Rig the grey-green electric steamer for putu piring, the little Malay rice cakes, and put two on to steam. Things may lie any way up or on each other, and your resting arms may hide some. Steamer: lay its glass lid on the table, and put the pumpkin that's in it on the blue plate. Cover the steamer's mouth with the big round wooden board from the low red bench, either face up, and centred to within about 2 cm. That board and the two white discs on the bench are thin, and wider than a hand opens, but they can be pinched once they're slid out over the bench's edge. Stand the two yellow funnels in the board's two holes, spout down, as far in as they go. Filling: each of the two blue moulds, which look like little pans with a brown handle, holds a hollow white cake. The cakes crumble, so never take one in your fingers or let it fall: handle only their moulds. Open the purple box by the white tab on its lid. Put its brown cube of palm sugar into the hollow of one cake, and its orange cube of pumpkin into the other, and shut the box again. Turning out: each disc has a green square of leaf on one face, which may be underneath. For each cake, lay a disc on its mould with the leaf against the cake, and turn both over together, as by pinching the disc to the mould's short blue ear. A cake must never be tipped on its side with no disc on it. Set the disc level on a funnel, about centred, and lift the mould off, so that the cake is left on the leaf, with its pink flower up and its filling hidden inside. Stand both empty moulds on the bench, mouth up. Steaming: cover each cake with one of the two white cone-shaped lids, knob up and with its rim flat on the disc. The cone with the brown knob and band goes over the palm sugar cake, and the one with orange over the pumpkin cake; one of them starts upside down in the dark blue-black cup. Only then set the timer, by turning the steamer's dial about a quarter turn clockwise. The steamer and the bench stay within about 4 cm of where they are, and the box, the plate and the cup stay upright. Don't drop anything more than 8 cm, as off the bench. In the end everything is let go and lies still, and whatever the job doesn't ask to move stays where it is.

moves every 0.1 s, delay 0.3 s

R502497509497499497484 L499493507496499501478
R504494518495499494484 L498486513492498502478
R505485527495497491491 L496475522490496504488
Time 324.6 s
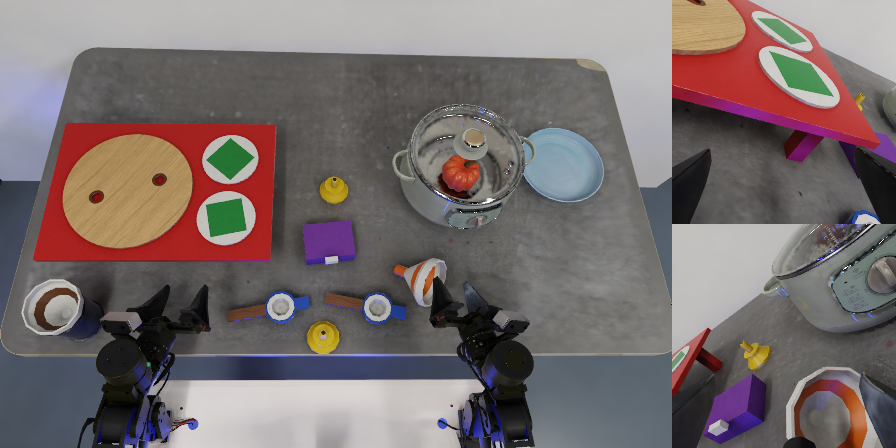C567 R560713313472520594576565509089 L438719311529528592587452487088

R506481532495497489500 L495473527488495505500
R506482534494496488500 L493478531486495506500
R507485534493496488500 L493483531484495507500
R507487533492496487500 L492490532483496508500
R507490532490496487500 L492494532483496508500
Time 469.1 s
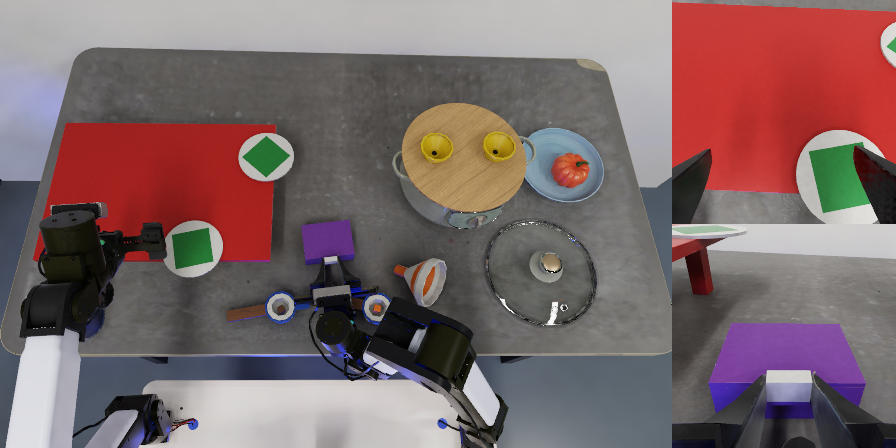C567 R505737331487522597599499514026 L419688328495571570600499508087

R501498490499500501514 L526508487499510501500
R502498481 L529510485499512501500
R502489478498496495486 L531512483498513501500
R502481481499492491486 L531513483498513501500
R500476492501488487492 L530515484498512501500
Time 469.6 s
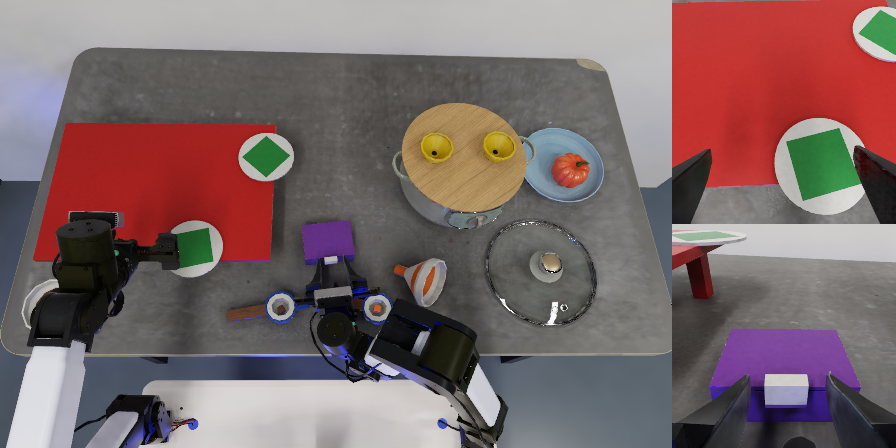C567 R506735328486521597599500514046 L428690325504571570600499495087

R496476501501485484500 L528517484499512501500
R495476507502483483500 L527519485499512501500
R494476507502482482500 L528518487500513501500
R493480508503482481500 L527520488500513501500
R492481509505482482500 L526521488500513500500
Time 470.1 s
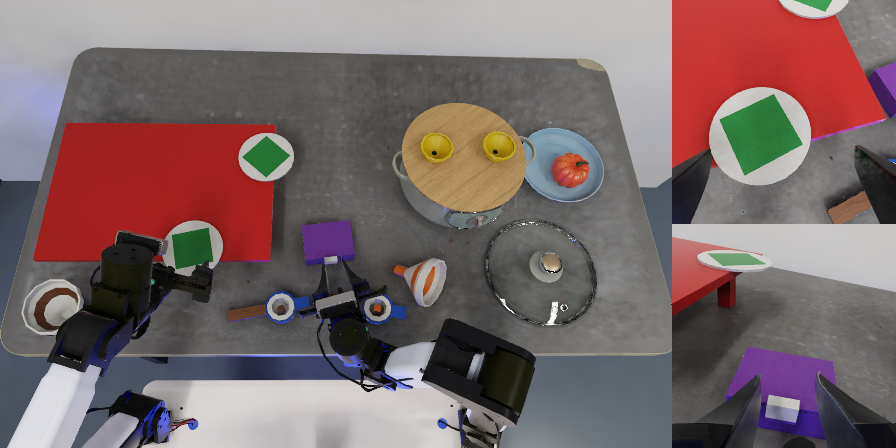C567 R506721326474521594594484530033 L443698317519573565596500472087

R491485512506483483500 L525523489500512500500
R491486513508483483500 L525524489500513500500
R490489516509484484500 L524525490500513500500
R489491517510484485500 L524526490500514500500
R488494519512484486500 L524526491500514500500
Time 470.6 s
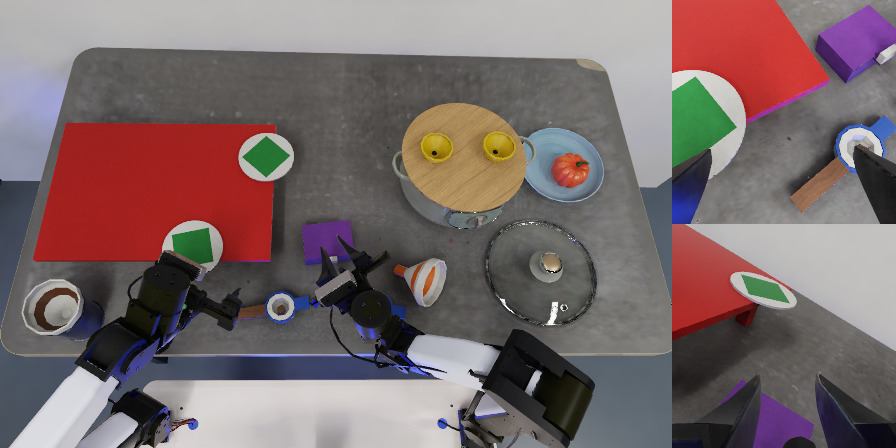C567 R505710333457521588577457548033 L456710310532575558588500453087

R488496521513485487500 L523526491500514500500
R488496522514485489500 L523526491500514500500
R488496522515485489500 L524526490500514500500
R488497522515485489500 L523524491501513499500
R488498522515485489500 L521521492501512499500
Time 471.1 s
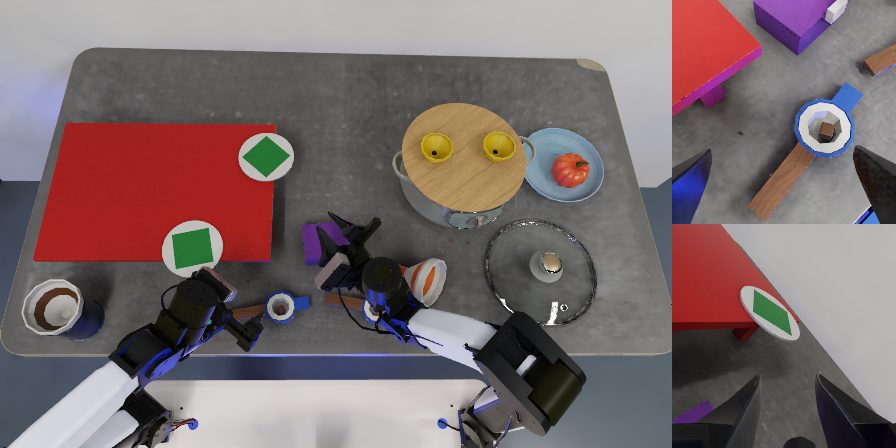C567 R501708344443516580553433551033 L467724305542577548576499435087

R488499522515486489500 L513511496501507499500
R488500522515486489500 L506502499501503499500
R489502521515486489500 L502499500
R490504520515486489500
R490507518516486490500
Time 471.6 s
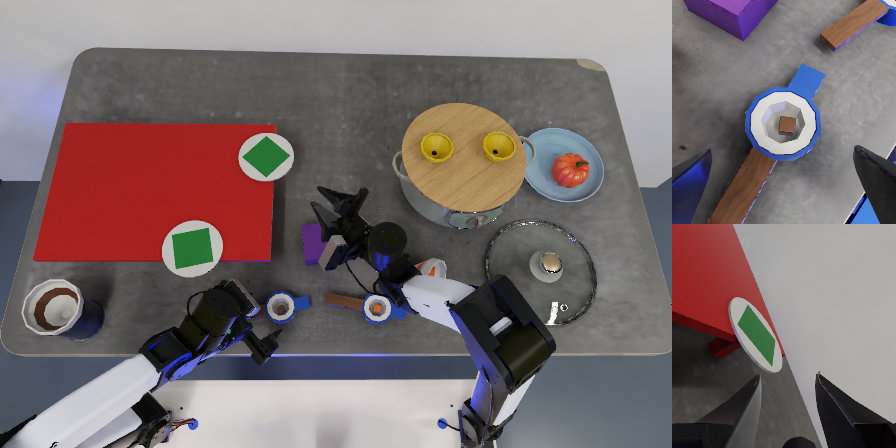C567 R497707356429508570530414541033 L474732303549577542566499425087

R490509516516487490500
R493508508510491494500
R494508506508493495500
R494509507508493495500
R495510508508493495500
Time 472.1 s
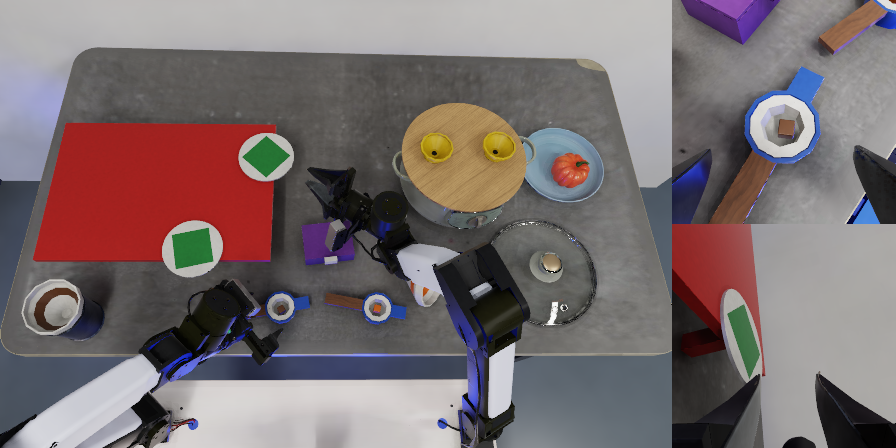C567 R494709366419504559511403521033 L474732303549576542566499424087

R496508505506495496500
R496508503505495497500
R496508503504495497500
R497509504504496497500
R497509504504496497500
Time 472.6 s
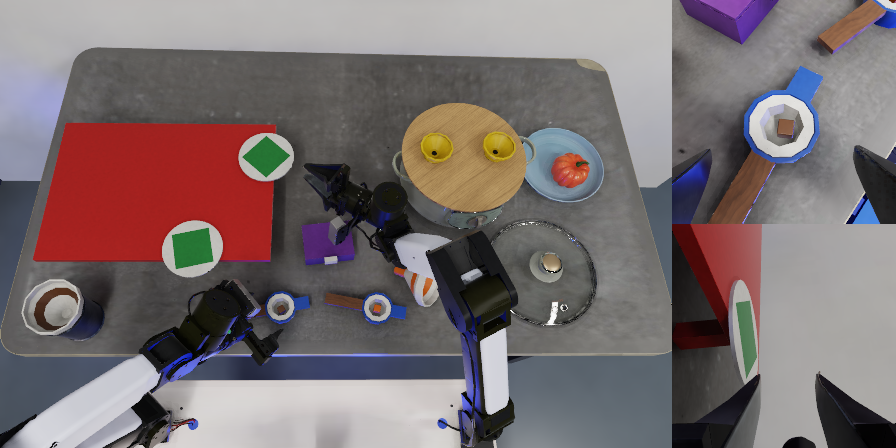C567 R492711370415501553504400508033 L474732302549577542565499424087

R497510503503496497500
R498508501501497498500
R498505499
R498504498
R498505499498498500500
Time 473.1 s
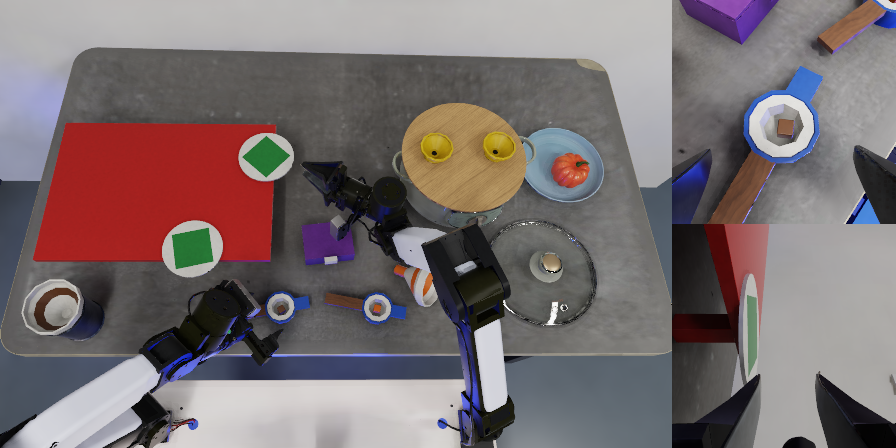C567 R492713372413500550499400499033 L474732302549576542565499424087

R498504499498498500500
R498505499497498500500
R499504499
R500504499
R500502500
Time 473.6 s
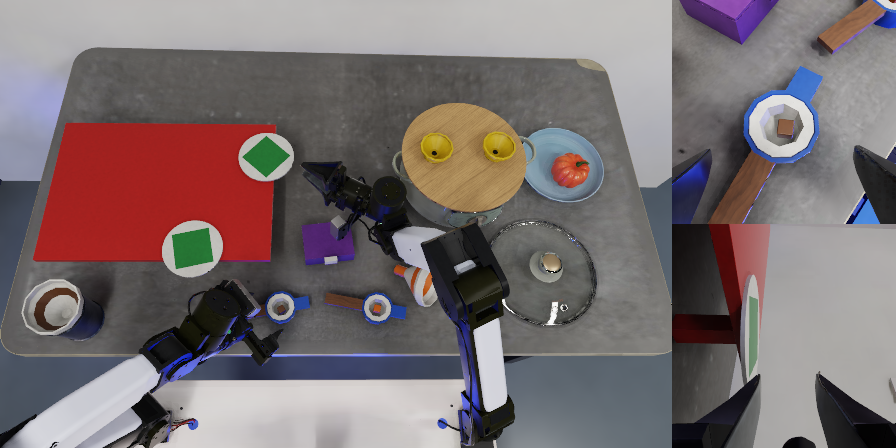C567 R491713372413500548499400499033 L474732302549576542565499424087

hold
hold
hold
hold
L504508504
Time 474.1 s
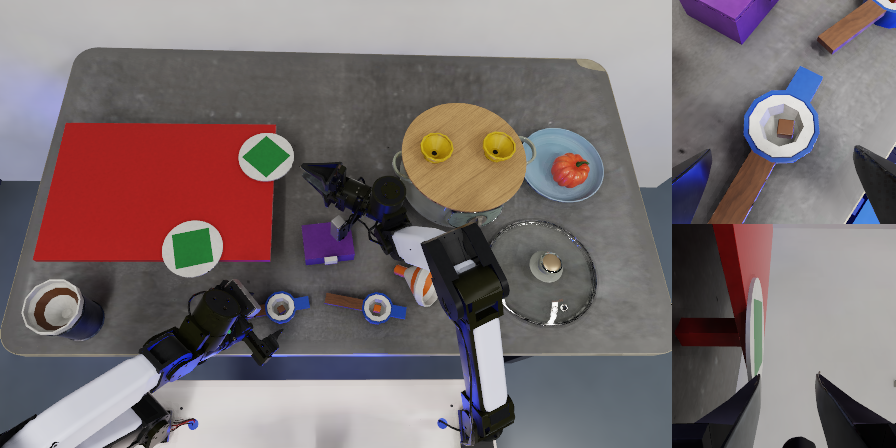C567 R491714372412501548499400501033 L474732302549576542565499424087

L509515507
L511517509
L510513510
L508511509
L507509508
L504506505
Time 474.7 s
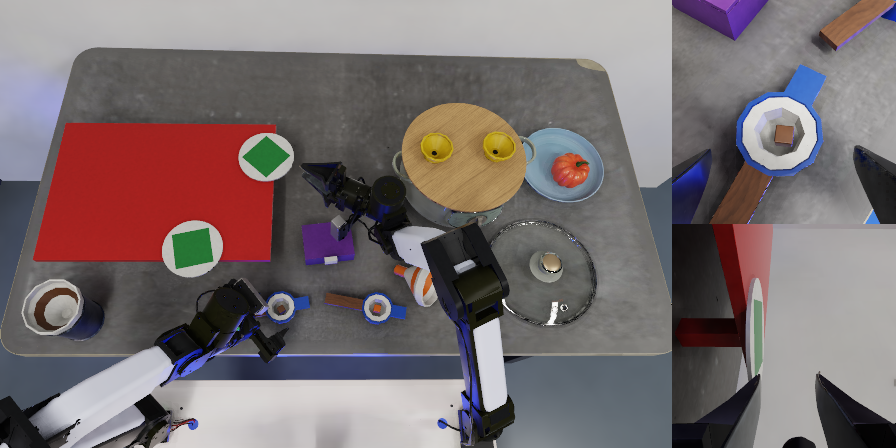C567 R491714372412501548499400501033 L477738305549577541565499424087

L503505504
L503506504
L503507504
L503506504
L503506505
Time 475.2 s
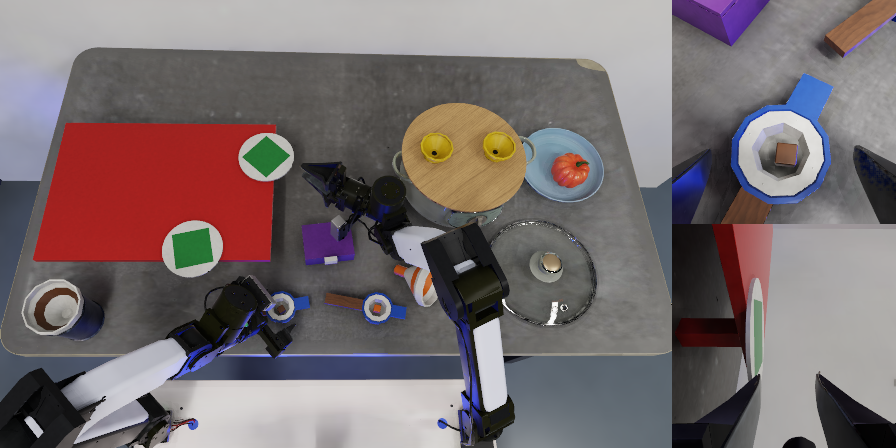C567 R491714372412501548499400501033 L480741307550576541564499423087

L503504504
L502502503500499500463
L500500502500499500463
L499500501500499500476
L499501501500499500488
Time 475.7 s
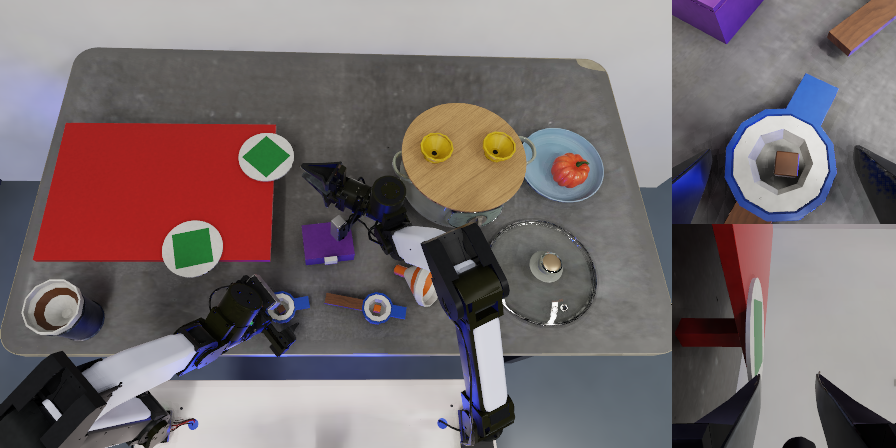C567 R491714372412501548499400501033 L481744308550576541564499423074

L499501501500499500488
L499500501500500500488
hold
hold
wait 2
L500493500
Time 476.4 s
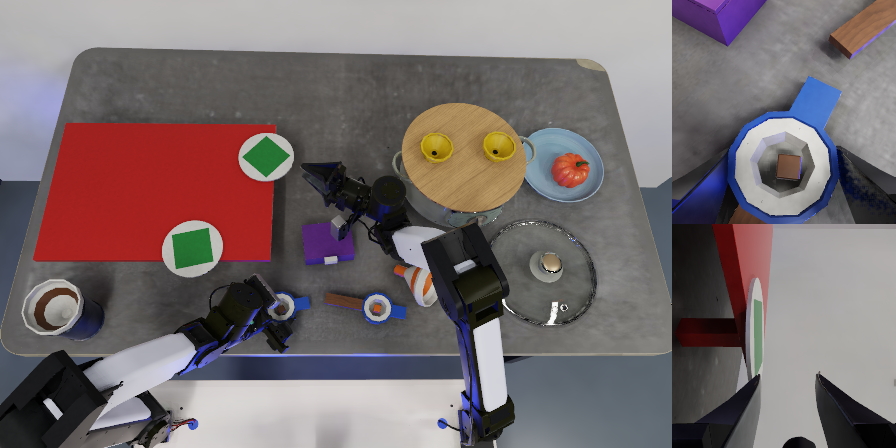C567 R491714372412501548499400501033 L481744308550576541565499424063

L500486500
L501480501
L501478501
L501486500
L501494499
L501498500
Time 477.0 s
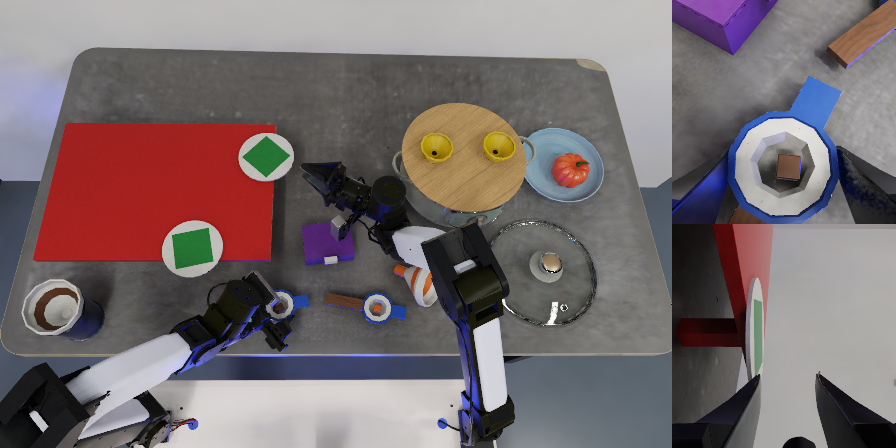C567 R491714372412501548499400501033 L481738308550577541565499424063

L502497501
L502496501
L502496501
L502497501
L502498501
L501498501
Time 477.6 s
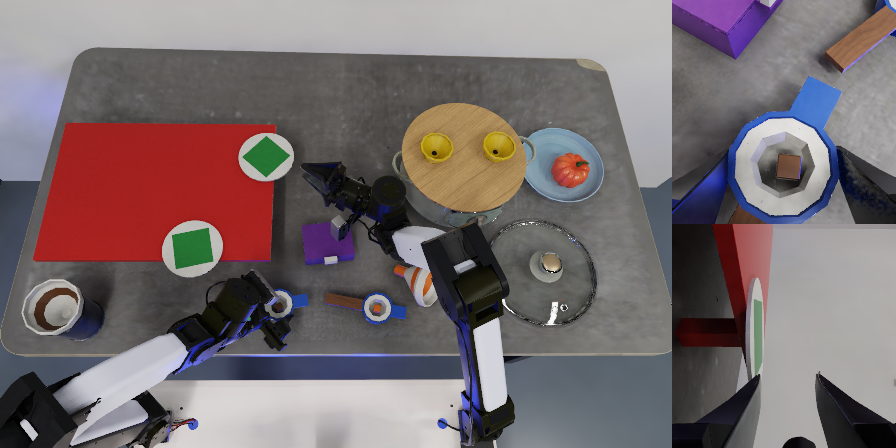C567 R491714372412501548499400501033 L481737308549577541565499424063

hold
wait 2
L496492500500494500490
L492484501500489500490
L487477502500483500490
L483475502499479501490
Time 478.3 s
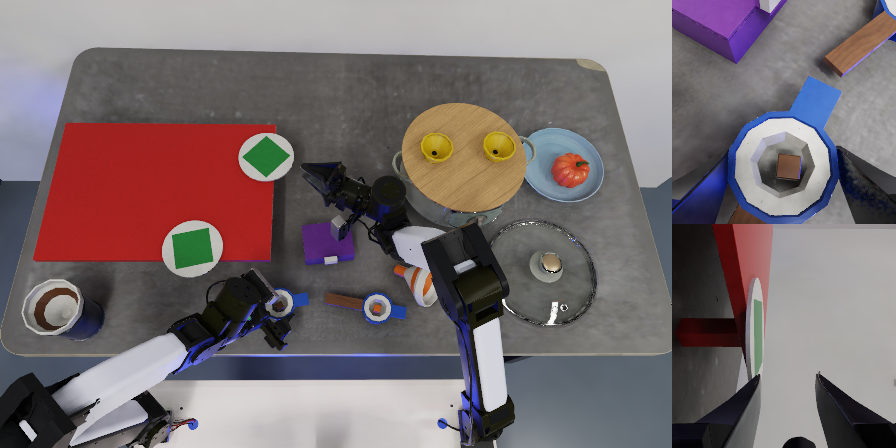C567 R491714372412501548499400501033 L481735308549577542566499425063

L481474501498477501490
L480474501498477501490
L479474501498477501490
L478474502499476501490
L479477504499476501490
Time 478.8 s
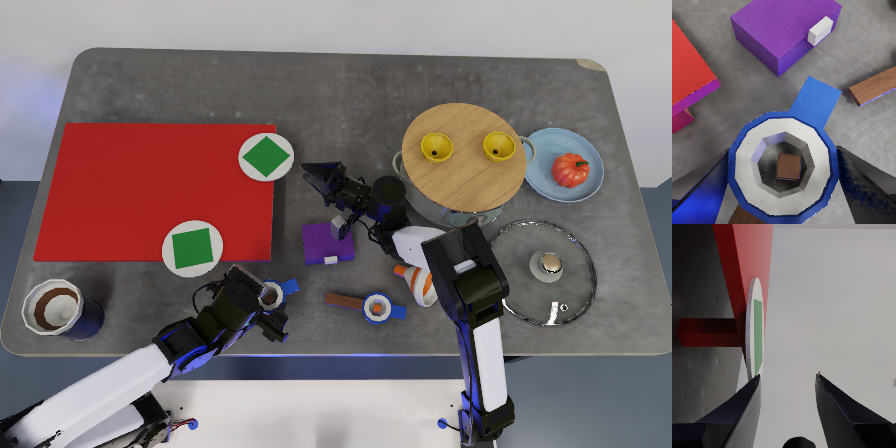C567 R491714372412501548499400501033 L475722309536576555585499447063

L481480507499476501490
L484485511499476502490
L485489513499476502490
L487494518500477502490
L489497522500477502490
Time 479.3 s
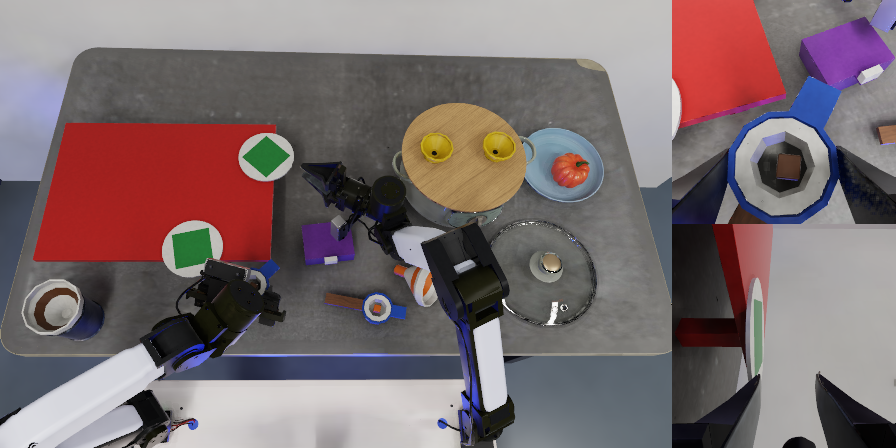C567 R491714372412501548499400501033 L468710312515576563598497480063

L492502526501476502490
L493505529501476501490
L494508531501476501490
L494507529501478502490
L494505519501485503490
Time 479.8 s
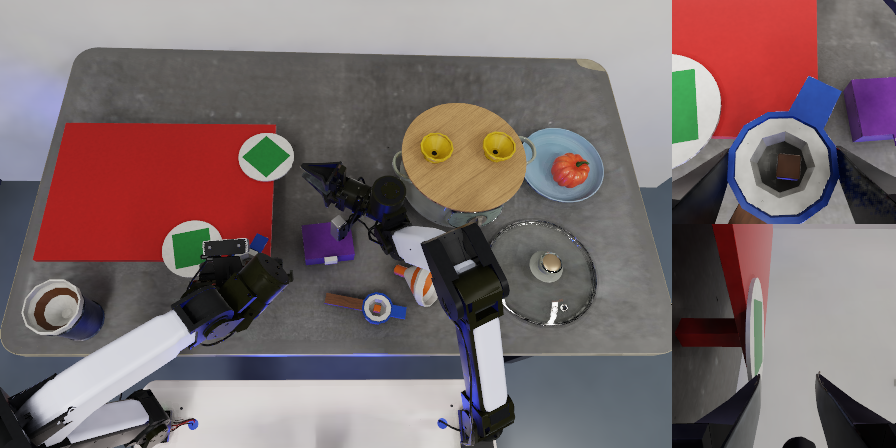C567 R491714372412501548499400501033 L467709323493577563599497515063

L493507514501488503490
L493508513500489503490
L493509512500490503490
L493507510501491504490
L493504506501494504490
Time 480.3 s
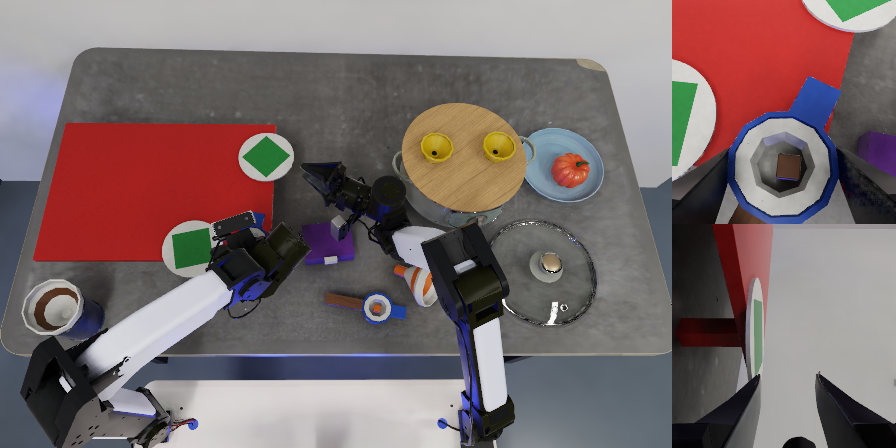C567 R491714372412501548499400501033 L467713333479578560593496537063

L493505503500496504490
L493506501500497504490
L493508501500498504490
L493509501501498504490
L493509501501498504490
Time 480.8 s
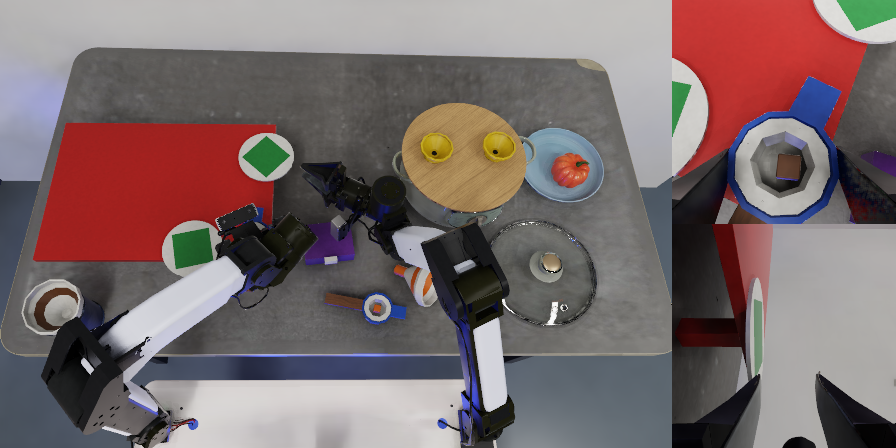C567 R491714372412501548499400501033 L467715336475578558590496544063

L494506500500499504520
L494502500500499504520
L493502500500499504514
L494502499500499504500
L494503499500499503500
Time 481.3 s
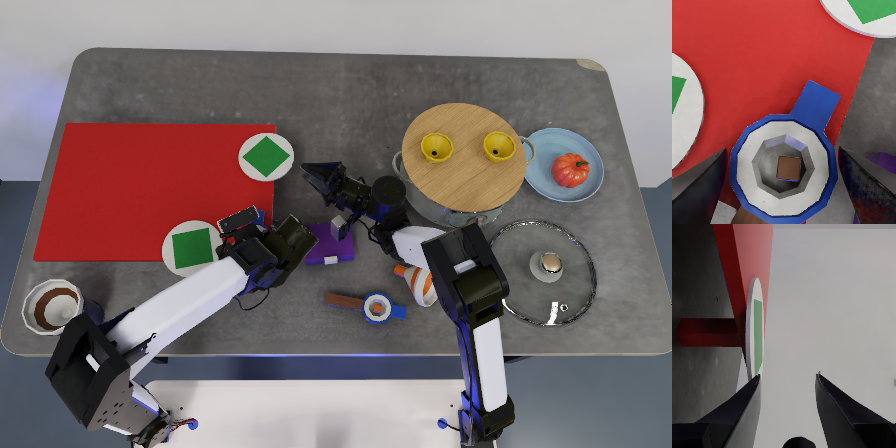C567 R491714372412501548499400501033 L467717336475577558589496544080

L494503498499499503500
L495503498499499503500
L496502499
L498501500
hold
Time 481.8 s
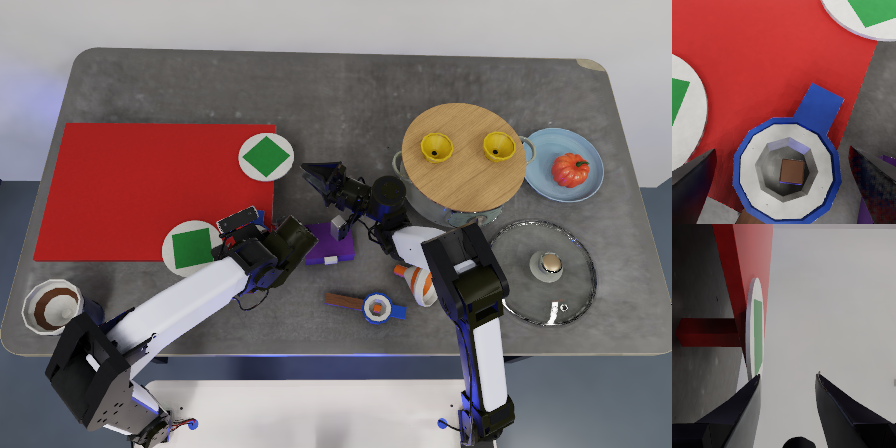C567 R491714372412501548499400501033 L466718336473576558589497545082

hold
R496506502 L502493498500500500507
R493512504 L504486497500500500507
R488516505501500500492 L505481495
R487514506501501501492 L505480494
R490509506501501501495 L503485495
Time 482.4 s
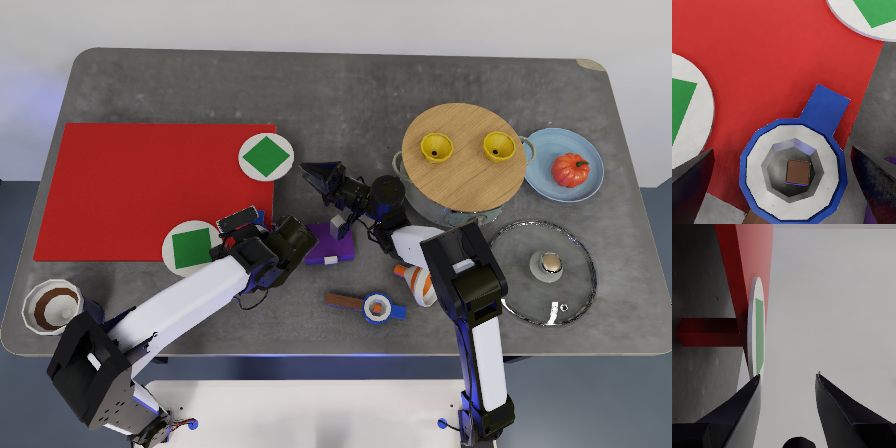C567 R490716372412502547499400501033 L466716336472576558589499545087

R491504506 L501492497
R490500506 L500497498
R490501505 L500498499
R493503504 L501498500
R495503504 L501498500
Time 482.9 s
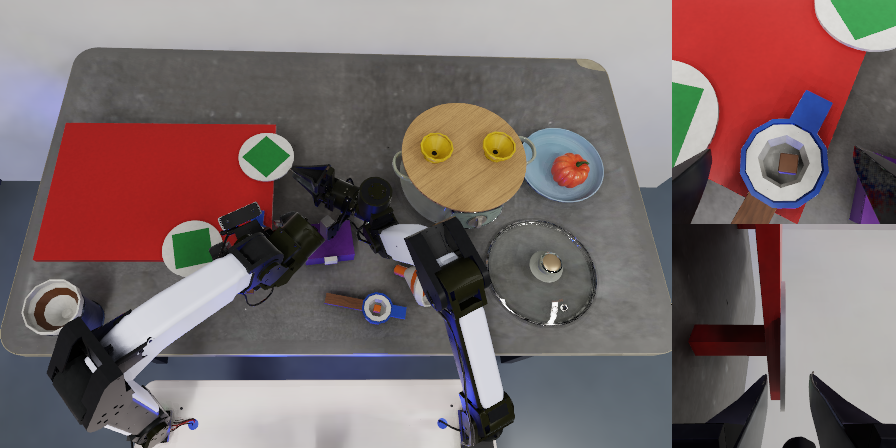C567 R485720375412500547500400500024 L467711335471576558589499546087

R494502504
R493502504
R493503504
R495503503
R497502502500501500476
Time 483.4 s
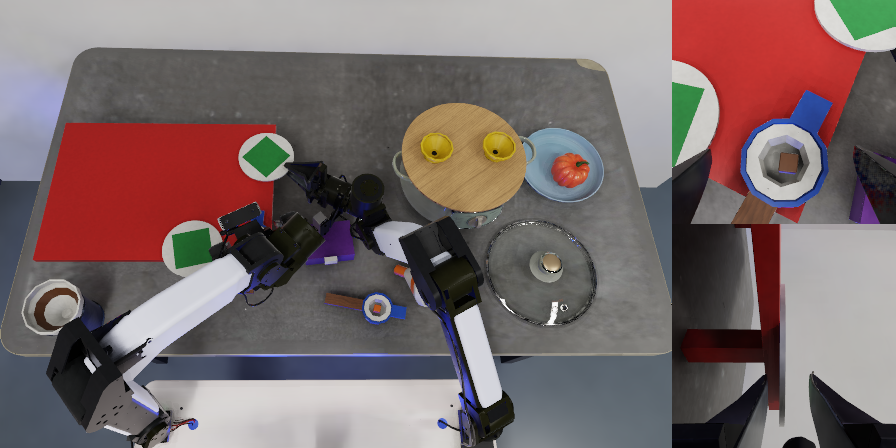C567 R481721377412500547500400500024 L467710335472576558589499546087

R499501501500501500476
R500501501500501500490
hold
hold
hold
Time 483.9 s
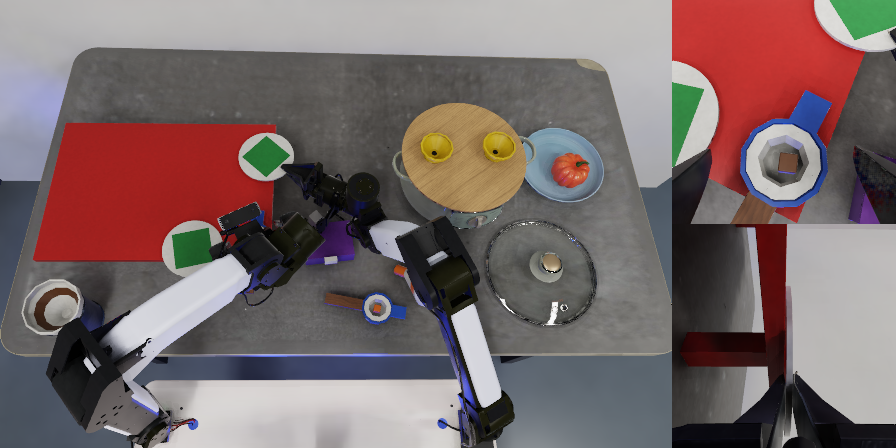C567 R480721377412500548500400500004 L467710335472576558589499545087

hold
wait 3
R503487496498500501498 L491496499500502500500
R507474493497500502498 L482492498501504500500
R506469489491501506498 L474489498501506500500
R505472486485502509498 L471489497501509501500
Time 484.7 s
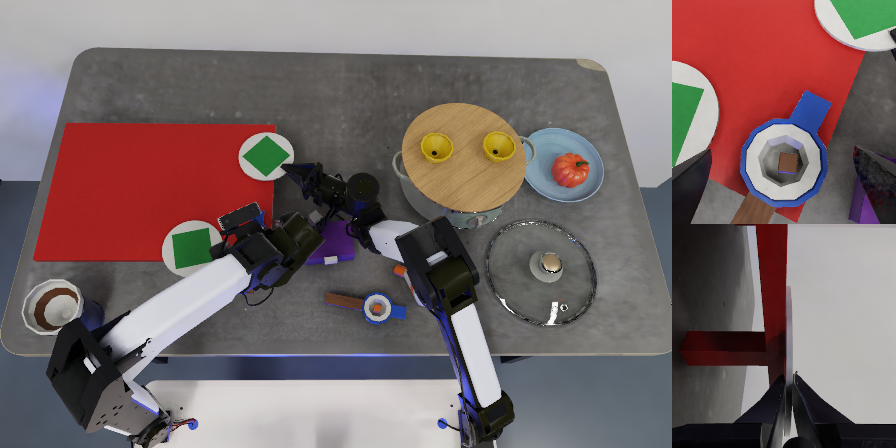C567 R480721377412501548500400501004 L466710334472576558589499545087

R502482484481502510498 L469488497501510501500
R500485484480502511498 L470487498500510501500
R500485484480503512498 L470487498500510501500
R500485485480503513498 L470488497501510501500
R501484485481503513498 L471487497501511500500
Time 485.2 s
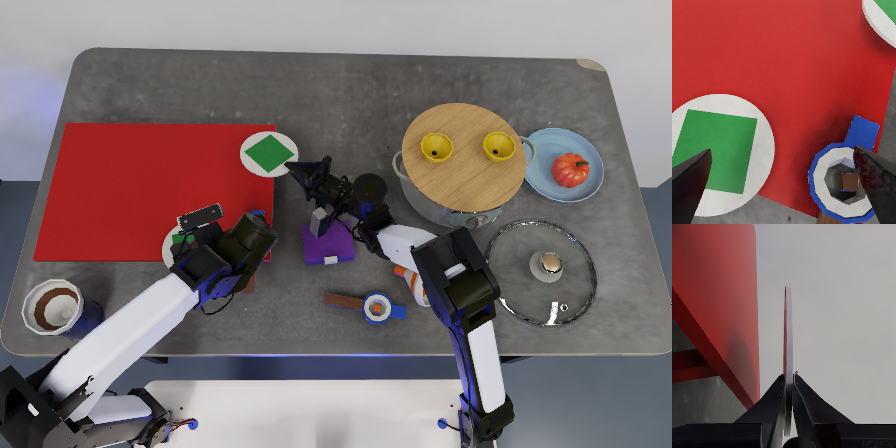C567 R482709371414501551512403522004 L451703332477574563593498536087

R501484485481503513498 L471487498501511500500
R501483485481503513498 L472487498501511501500
R500483485481503513498 L472487498501512501500
R500484485481503514498 L472486498501512500500
R501485485481503514498 L472486498502512500500
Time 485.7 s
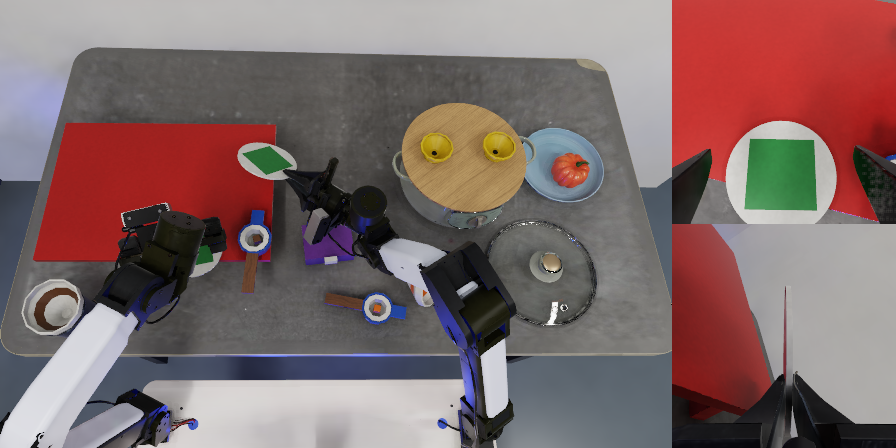C567 R483703363417501556532418548004 L434696330484573567597499524087

R501486485482503514498 L476487498502512501500
R501485485482503514498 L479487498502511501500
R501487484482503515498 L490491500501508500500
R501487484483503515498 L500496501501506499500
R501488485483503515497 L504499502501504499500
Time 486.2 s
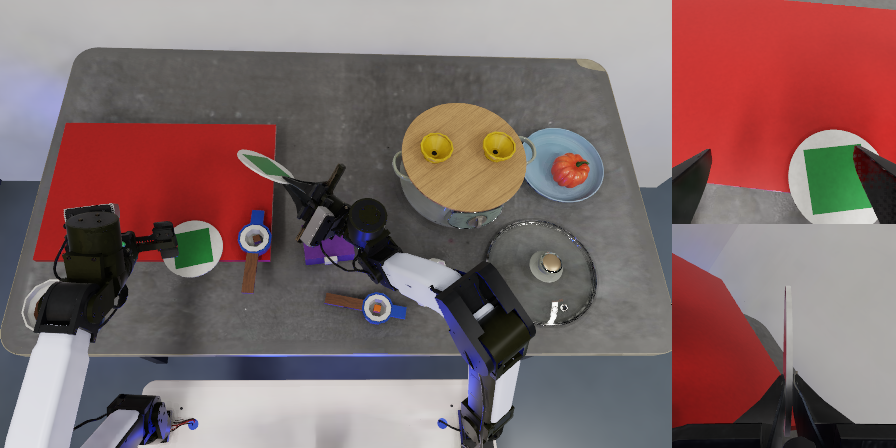C567 R483697355420501560549444566004 L419689328492571570599500512087

R501489485483503515498 L503499502
R501490484483503516498 L503499502
R501492484483503516498 L503499502
R501492484484503516498 L503499502
R502493485484503516498 L501499501
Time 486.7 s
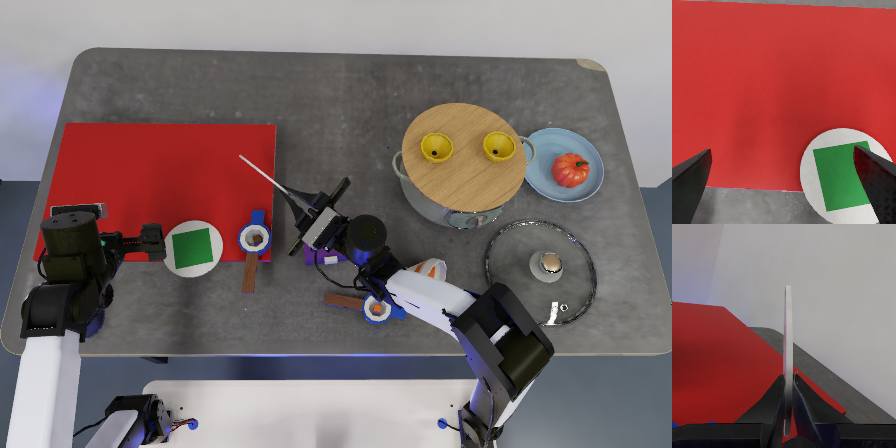C567 R483693348424501564563476574004 L418689328494571570600500509087

R501494484484503516498
R501495484485503516498
R501497484485503516498
R502497485485503517498
R502497484485503518498
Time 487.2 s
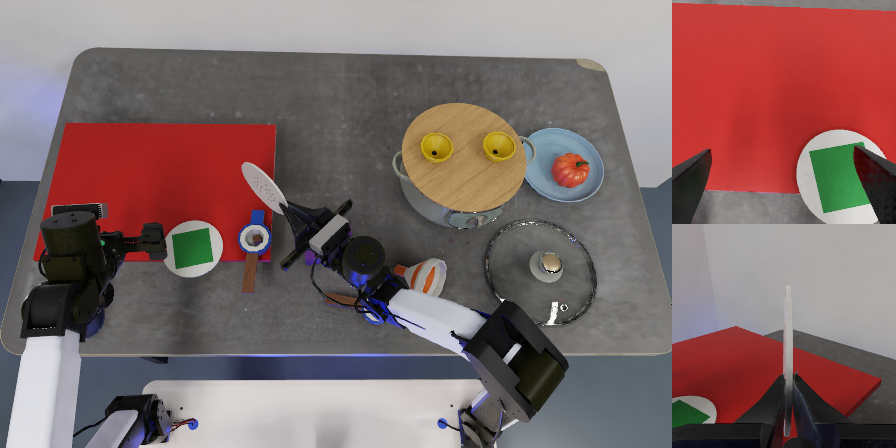C567 R483692340427501568568512572004 L419688328495571571600499507087

R502497484486503518497
R501498484486503518498
R501499484486503518498
R502501484486503518498
R502502484486504518498
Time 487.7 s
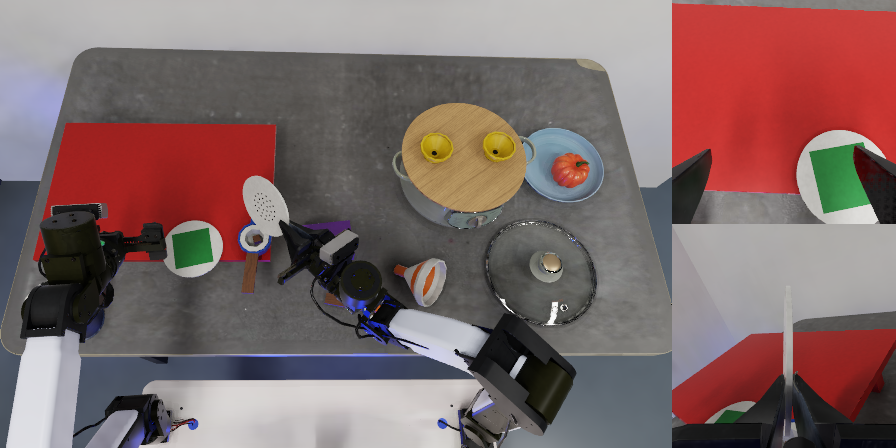C567 R483694332431501572565546561004 L419688328495571571600499507087

R502503484486504518498
R502504484487503518498
R502505484487503519498
R501506484487504519498
R501506484487504519498
